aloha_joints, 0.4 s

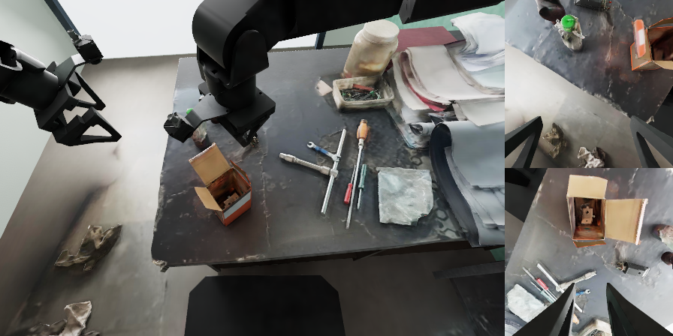R joints -94 6 105 -92 -79 42 70, 464 53 240, 1 0 -100, 78 63 1, 32. L joints 90 -73 -104 107 81 -20 -51, 500 299 244, 24 -34 -91, -82 -57 0, 91. Torso joints 63. Base. Camera 217 27 548, 50 1 -86, 0 -100 -2
[1.573, -1.270, -1.822, 1.864, 1.410, -0.348, -0.886, 0.91, -1.633, 0.108, 1.833, -1.598, -1.377, 0.741, 1.221, 0.32, 0.063, 0.000, 0.000, 0.000]

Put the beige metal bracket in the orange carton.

[1.573, -1.270, -1.822, 1.864, 1.410, -0.348, -0.886, 0.92, -1.633, 0.116, 1.835, -1.598, -1.378, 0.741, 1.221, 0.32, 0.063, 0.000, 0.000, 0.000]
